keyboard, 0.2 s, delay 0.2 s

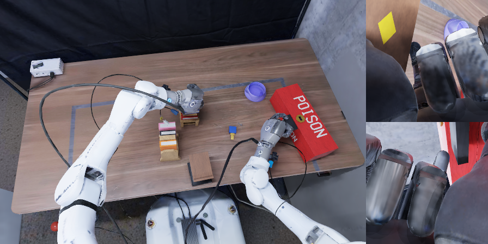R 434 949 447, 86 41 31, -9 71 -70, 41, tips -55 -140 240, -52 -192 241, -25 -147 137, -3 -149 134, 15 -155 126. L 25 880 542, 0 57 82, 100 0 0, 79, tips -83 121 228, -86 215 227, -35 153 129, -16 156 127, 5 164 120. Camera 1038, 0 90 44, 100 0 0

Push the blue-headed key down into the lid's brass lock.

R> a13 f3 w2 k4 q7 l1 x1 L> a9 r23 s2 z3
